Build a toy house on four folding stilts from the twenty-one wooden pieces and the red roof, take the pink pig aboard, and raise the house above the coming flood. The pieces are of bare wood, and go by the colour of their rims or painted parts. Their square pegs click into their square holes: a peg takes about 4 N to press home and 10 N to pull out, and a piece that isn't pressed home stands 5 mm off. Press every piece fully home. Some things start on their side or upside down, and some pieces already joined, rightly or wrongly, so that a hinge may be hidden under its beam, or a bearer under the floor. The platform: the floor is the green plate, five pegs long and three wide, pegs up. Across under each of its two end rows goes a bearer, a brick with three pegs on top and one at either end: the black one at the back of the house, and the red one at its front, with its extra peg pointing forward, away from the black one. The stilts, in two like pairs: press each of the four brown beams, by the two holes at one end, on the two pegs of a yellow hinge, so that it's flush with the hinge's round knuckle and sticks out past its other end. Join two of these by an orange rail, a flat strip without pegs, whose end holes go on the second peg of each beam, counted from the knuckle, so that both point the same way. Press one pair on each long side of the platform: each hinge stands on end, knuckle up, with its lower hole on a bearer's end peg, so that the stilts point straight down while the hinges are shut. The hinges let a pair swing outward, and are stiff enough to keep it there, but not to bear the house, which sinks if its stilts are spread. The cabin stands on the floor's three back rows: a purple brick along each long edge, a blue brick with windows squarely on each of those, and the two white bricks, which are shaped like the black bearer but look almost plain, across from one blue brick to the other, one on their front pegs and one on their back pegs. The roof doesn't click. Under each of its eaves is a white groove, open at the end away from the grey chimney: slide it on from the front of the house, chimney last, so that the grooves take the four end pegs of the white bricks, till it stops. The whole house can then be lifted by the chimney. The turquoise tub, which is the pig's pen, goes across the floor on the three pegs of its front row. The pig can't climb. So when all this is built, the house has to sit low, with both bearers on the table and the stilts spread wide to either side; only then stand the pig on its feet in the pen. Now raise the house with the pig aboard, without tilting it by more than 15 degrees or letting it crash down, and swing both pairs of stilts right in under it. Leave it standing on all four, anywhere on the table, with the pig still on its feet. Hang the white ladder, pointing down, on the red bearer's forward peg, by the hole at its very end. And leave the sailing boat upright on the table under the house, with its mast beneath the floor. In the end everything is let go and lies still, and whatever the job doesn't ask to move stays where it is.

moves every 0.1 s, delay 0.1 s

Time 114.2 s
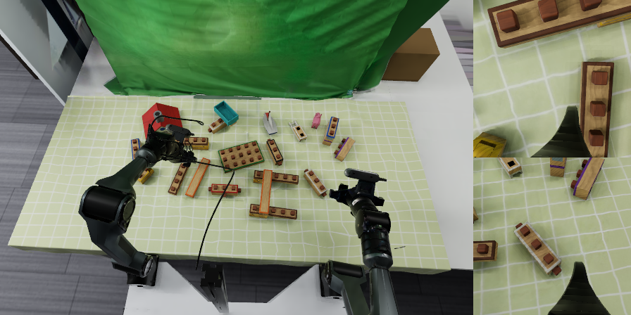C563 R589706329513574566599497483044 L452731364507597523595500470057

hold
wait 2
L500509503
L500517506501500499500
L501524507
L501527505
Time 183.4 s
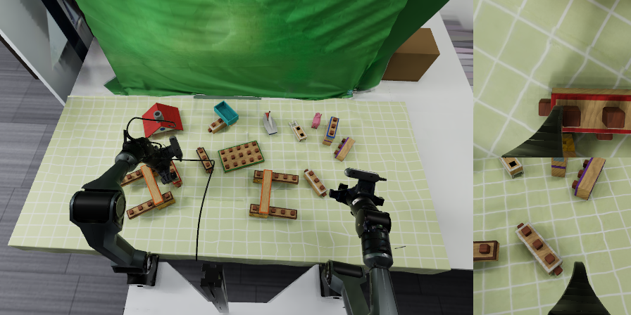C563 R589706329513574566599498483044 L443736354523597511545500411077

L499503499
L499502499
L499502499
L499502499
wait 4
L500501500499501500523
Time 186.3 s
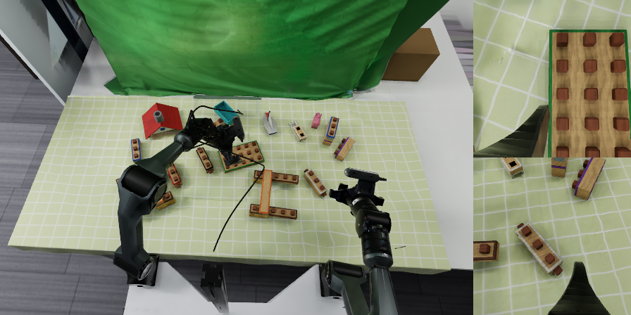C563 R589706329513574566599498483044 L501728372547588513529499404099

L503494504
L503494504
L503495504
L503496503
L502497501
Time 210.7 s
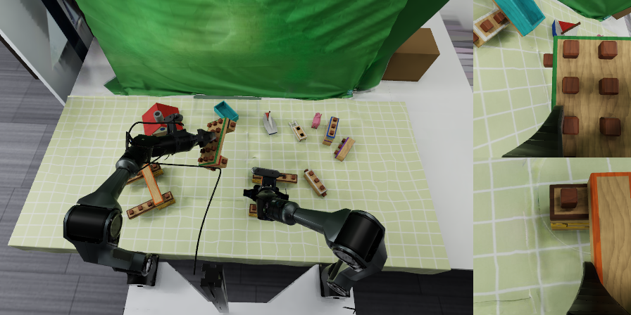C563 R526734336506586550599500489031 L479698368574549545563427475077

L507503495488508510490
L503505496485508514490
L498512496484506516490
L495514498488502512490
L496512501493500508490
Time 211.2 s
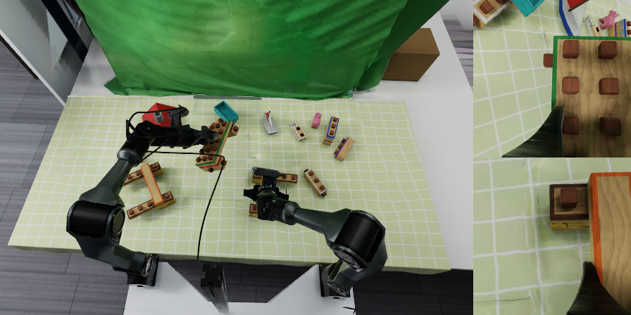C563 R526734336505586550599500489031 L480697366571563532570432479077

L498509503498500504490
L499506504
L499505504
L499505504
L499504504
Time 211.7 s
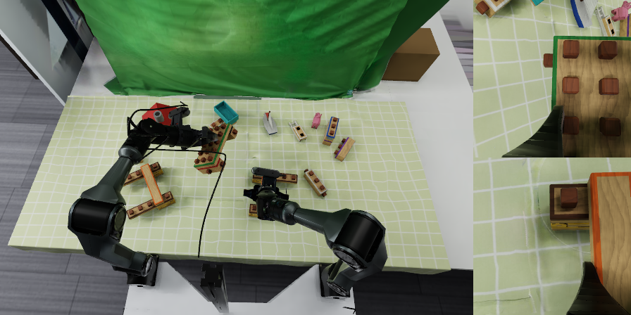C563 R526734336505586550599500489031 L479699366568567529573434482077

L499503502
hold
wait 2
R501484500
R501467500501500500490
R508445495505501509490
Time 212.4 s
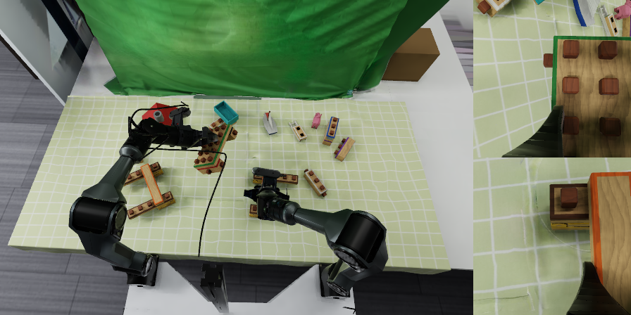C563 R527733335507587549599499488031 L479700366568568528573434482077

R511428493510501519490
R496421500510503532490
R482422508507505540490
R470423519507505543490
R460417527509504545490
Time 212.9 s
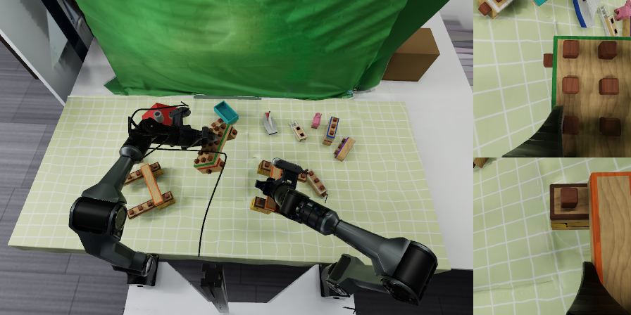C563 R529709333484582555593531480031 L479700366568568529573435482077

R463410532513504543490
R469406533515504540490
R471425540513504532490
R470445547509504525490
R470482544504502513490
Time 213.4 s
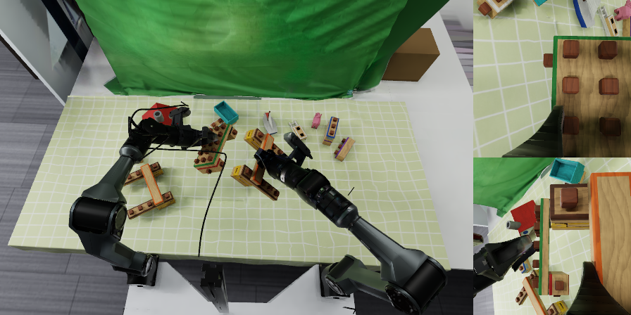C563 R518683345454561564565573477031 L479700366568568529573435482077

R472511537499501504490
R474517526
R475511520503500501490
R480494515506499504490
R484482511508499505490
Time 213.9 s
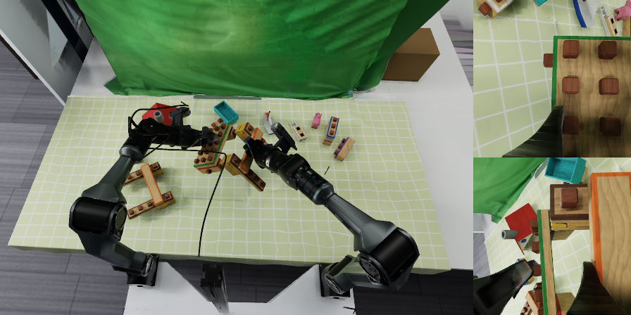C563 R511694355456566561563571469031 L479700366568568529573435482077

R488477509508498505490
R490476509508499505490
R491477509508498504490
R491478508508498505490
R492482507506498504490
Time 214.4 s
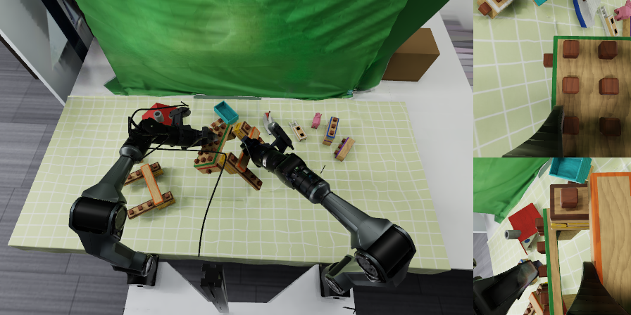C563 R509693356454564562562573471031 L479700366568568529573435482077

R495489504504499502490
R498494502
hold
hold
hold
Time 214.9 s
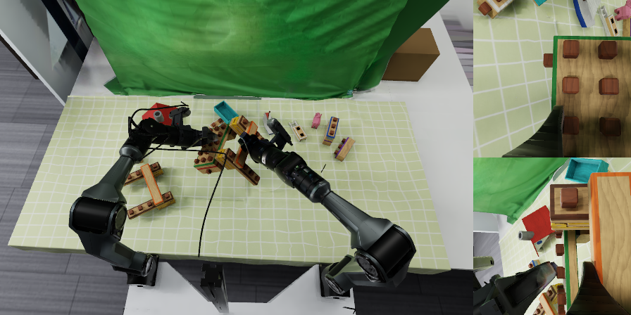C563 R507689358452560564561575475031 L479700366568568529573435482077

R498503500501500500490
R495505499502499500490
R495506500
R497508499
R499509498
R501509498
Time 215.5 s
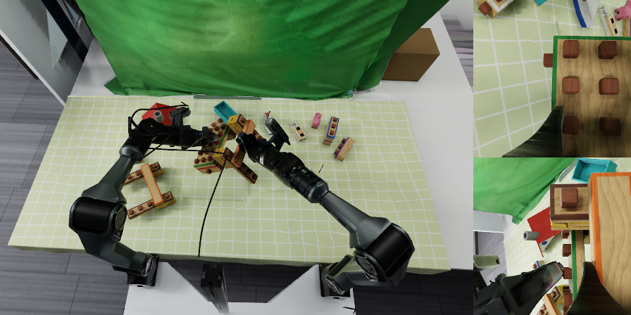C563 R505688358451557566560577477031 L479700366568568529573435482077

R501508498
R502508498
R502508498
R502506499
R501503499
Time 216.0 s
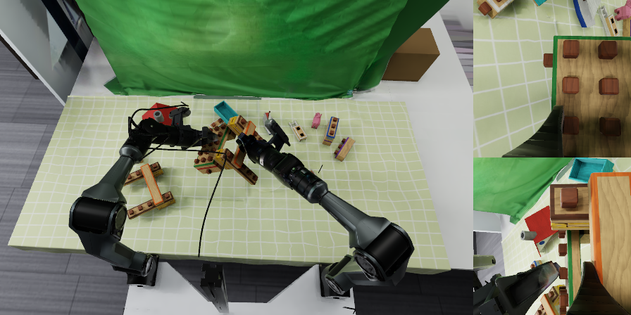C563 R506690358452558565560576477031 L479700366568568529573435482077

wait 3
R500500499
R499501499
R500500499
hold
hold
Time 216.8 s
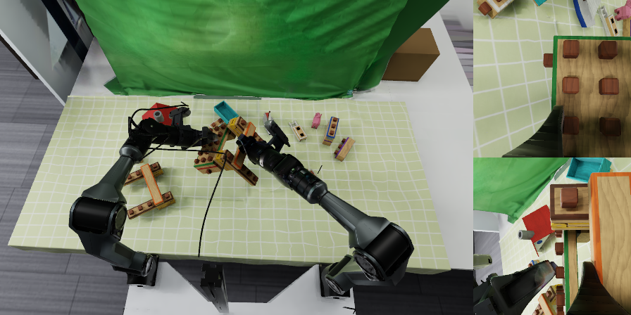C563 R506691358452559565561576477031 L479700366568568529573435482077

hold
R499499500
R497499500
R497499500
R498500501
R498500501
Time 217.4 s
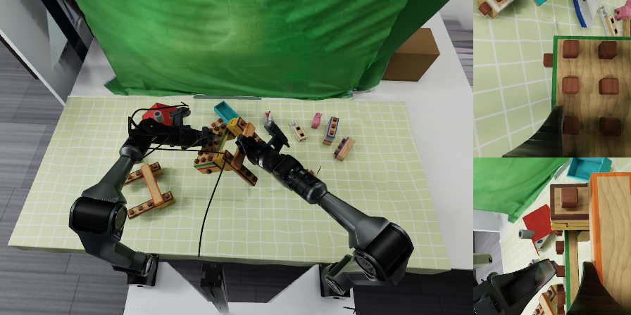C563 R505691358452559565561576476031 L479700366568568529573435482077

R498500502
R497500502
R497500502
R495501502
R493502502
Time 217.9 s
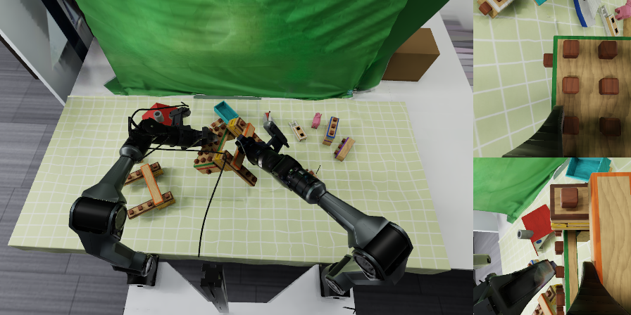C563 R505691358452559565561576476031 L479700366567568528574435481077

R494502502
R495501502
R496500501 L502498500
R496500501 L502498500
R496500501 L502498500
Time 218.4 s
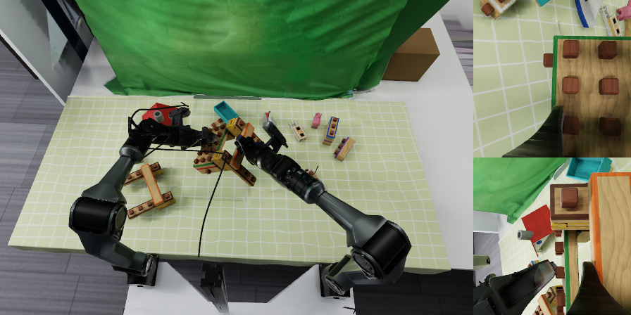C563 R505692358452559566561576476031 L479701367567568529574435482077

R496500501 L502498500
R497500500 L502498500
R497499500 L502498500
R498499500 L502498500
R498499500 L502498500
L502498500
L502498500
L502498500
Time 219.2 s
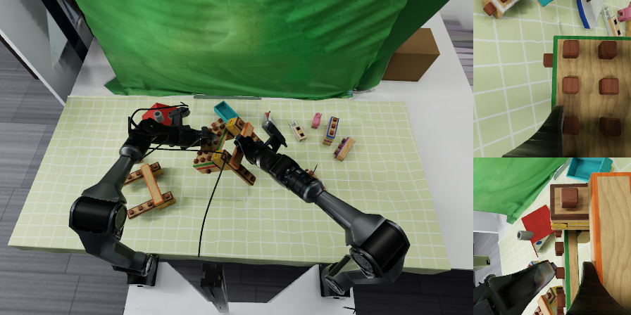C563 R504692359453559566561576476031 L478701367567569529574435483077

R504497499 L501498500
R509494499500500499490
R511493499
R514491498
R512491499 L498501500
R511493500 L497501501
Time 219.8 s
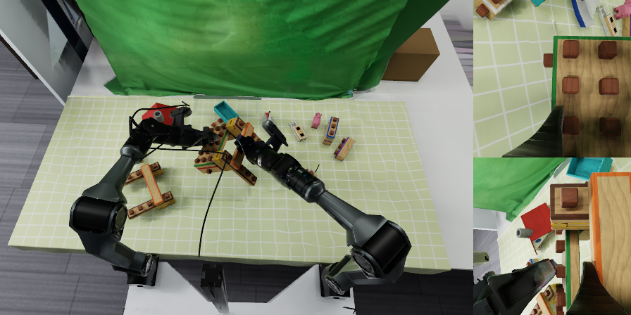C563 R505692358452560564562575477031 L480700366568568528573435480077

R509494500 L496502501
R509493500 L496502501
R508493500 L497502501
R509494500 L498502500
R507495500 L498502500
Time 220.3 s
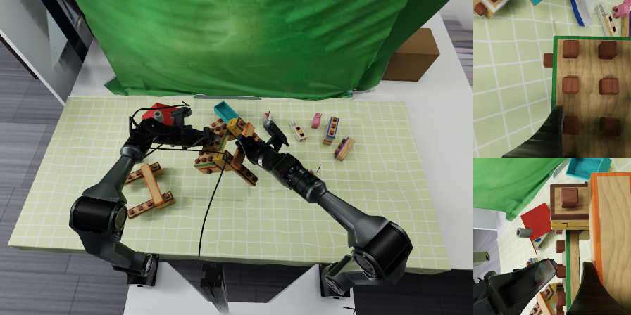C563 R505691358452560564562575477031 L480700366568568528573435480077

R505496501 L498502500
R504501501 L498502500
R503503501 L498501500
R502503500
R501503500
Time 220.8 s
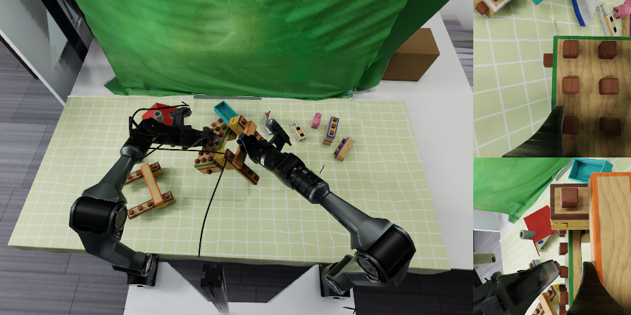C563 R507689358452559565562575477031 L480700366568568528573435481077

R501503500
R501502500
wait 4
R497502499
R495504498
R495504498
R495504499
R495503500
R496503500
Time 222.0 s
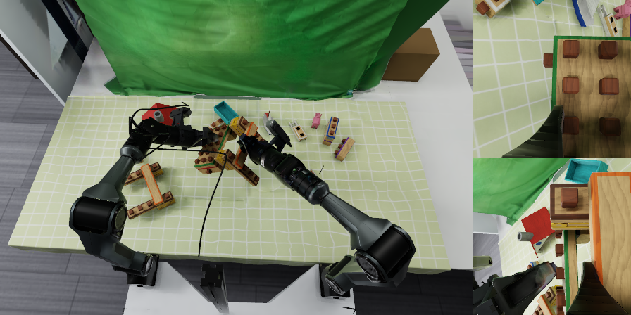C563 R507690358453559566561575476031 L480700366568568528573435481077

R496503500
R496503500
R496502500
R496501500
R497501501
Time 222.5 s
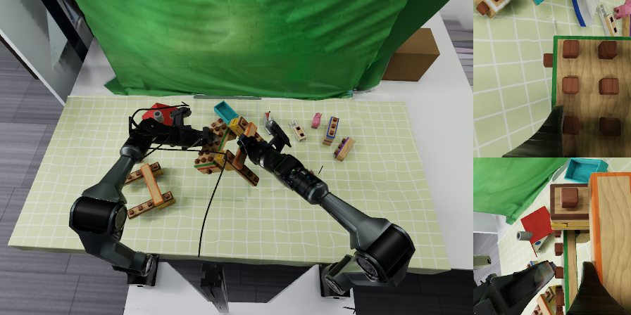C563 R506690357453559565562575476031 L480700366568568528573435481077

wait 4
R500498500
R500497500
R500497500
R500497500
R500497500
R500497500
R500497500
R500498500
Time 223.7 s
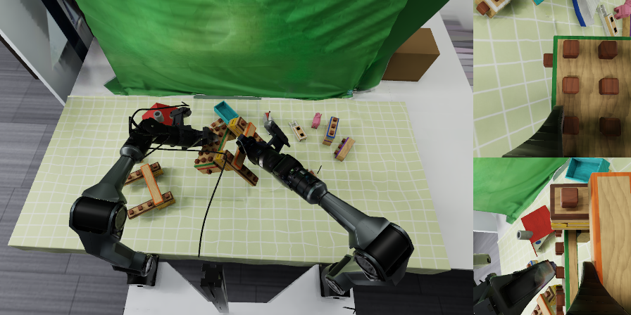C563 R506691358453559565562575476031 L480700366568568528573435481077

hold
hold
hold
hold
hold
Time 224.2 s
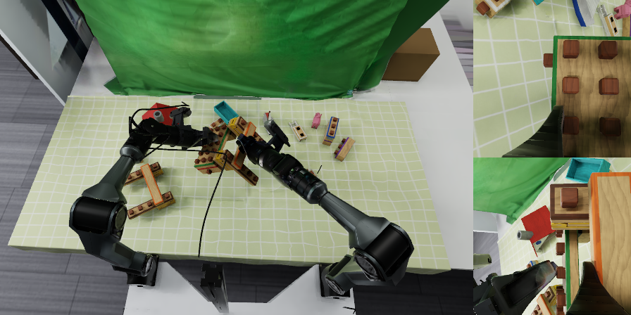C563 R506690358453559565562575477031 L480700366568568528573435481077

R499500499
R499501499500499501490
R498502499
R498502500
R498502500
R498502500
R497503501
R497503501
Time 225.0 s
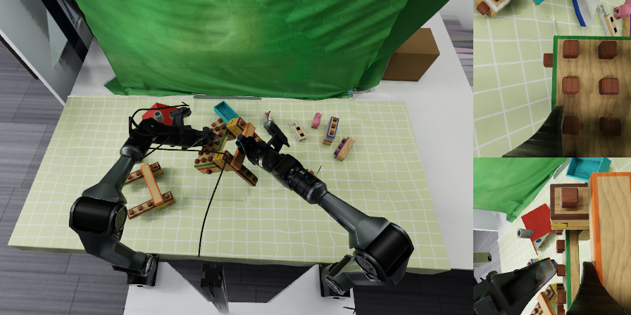C563 R505690357452559565562575477031 L480700366568568528573435481077

R496505501
R495507502
R496507502
R497506501
R498505501
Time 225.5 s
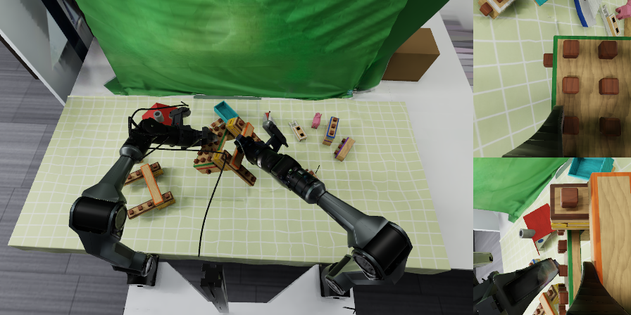C563 R504691358452559565561576477031 L479700366567568528574435481077

R498505501
R498504501
R498504500
R499504500
R499504500 L502500500
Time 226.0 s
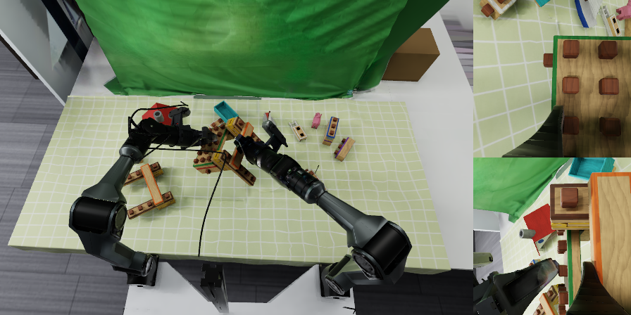C563 R504691358452558565561576477031 L479700367567568529574436481077

R499504500 L502500500
R500503500 L502499499
R500503499 L502499499
R500503499 L502500499
R500503499 L502500499
R500502499 L502499500
R500502499
R500502499
R500502499
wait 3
R504497499
R508492499501500501490
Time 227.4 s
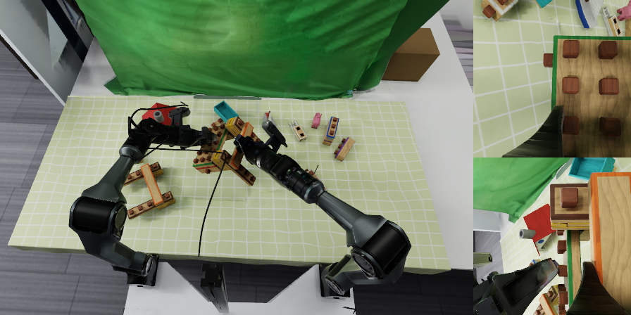C563 R504691358452558565561576477031 L479701367567569529574436481077

R510491499
R510490498
R508490499 L499499501
R506490500 L498499501
R505491500 L497500502
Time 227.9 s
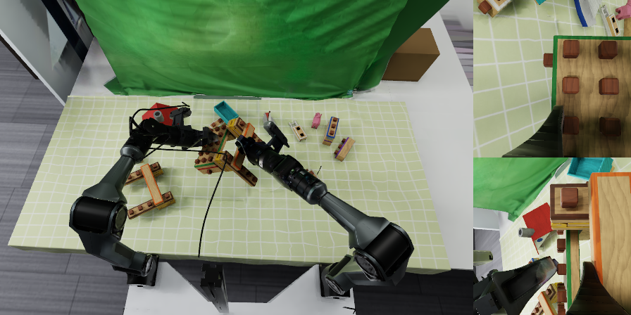C563 R505691357451559565561576478031 L480700366567568528574435482077

R505491500 L497500501
R505491500 L497500501
R505491500 L498500501
R504492500 L498500501
R503493501 L498501500
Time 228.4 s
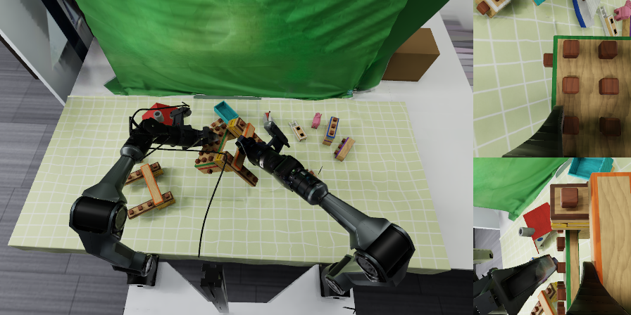C563 R505691357451558565561576478031 L480700367568568529573434482077

R503494501 L498502499
R502495502 L498503499
R501496502 L498502499
R500497501 L499502499
R500498501 L499502499
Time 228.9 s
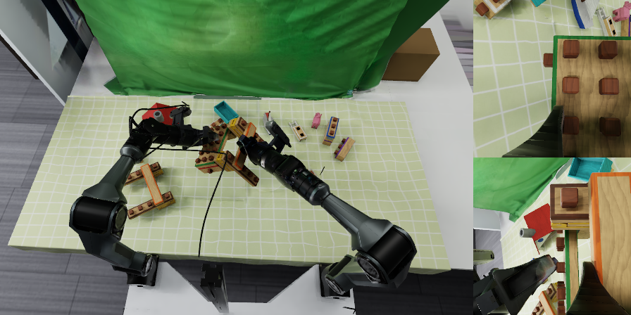C563 R506690357451558565561576478031 L480700367568567529573434482077

R499498501 L499502499
R499498501 L499502499
R499498501 L499502499
R499498501
hold
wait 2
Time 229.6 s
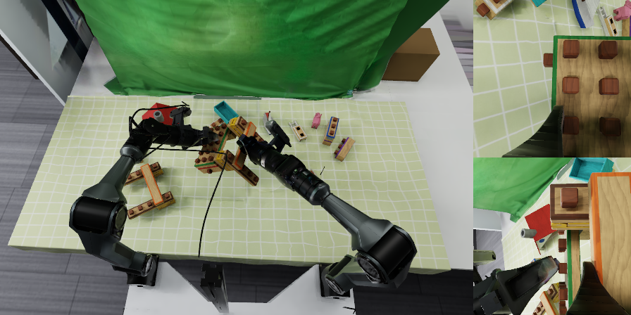C563 R506689357451558565561576478031 L480700367568568529573435481077

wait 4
R501503502
R502506504
R500506504
R497507502
R497507501
R497507500
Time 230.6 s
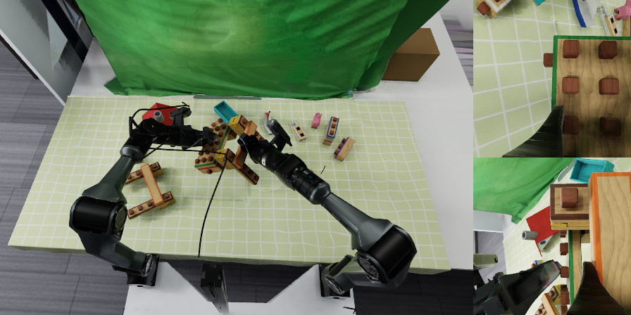C563 R507689358451557566560577478031 L480700366568568528573435482077

R497506500
R497506500
R497506499
R497506499
R498505500
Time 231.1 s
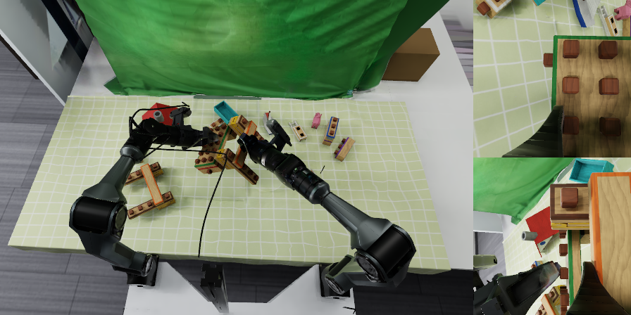C563 R507689358451557566560577478031 L480700366568568528573435482077

R500505499
R500504499
R500502499
hold
hold
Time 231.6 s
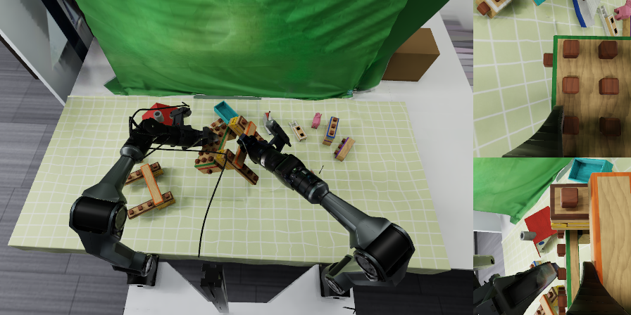C563 R506690358451557566560577478031 L480700366568568528573435482077

hold
R501501499
R501503498
R501502498
hold
R500498500
R500497500
R500497500
R500498500
R500498500
R500498500
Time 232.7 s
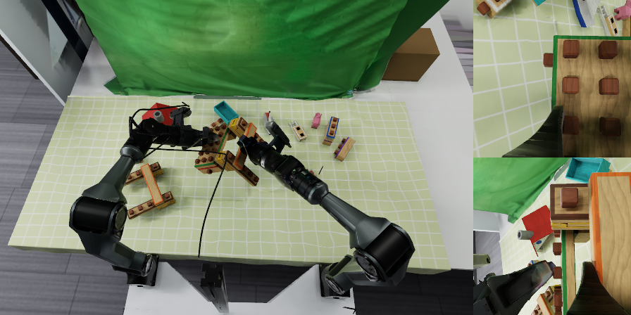C563 R507692358451558565561576477031 L480700366568568528573435482077

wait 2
R500497500500499500490
R500496500
R500496500
R499496499
R500496500
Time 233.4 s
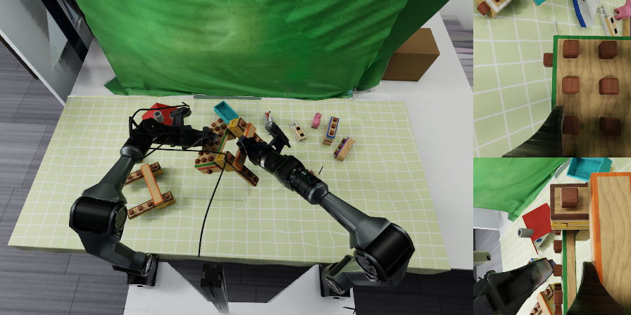C563 R506692358451558565561576478031 L480700366568568528573435482077

R500496500
R500496500
R500496500
R500497500
hold
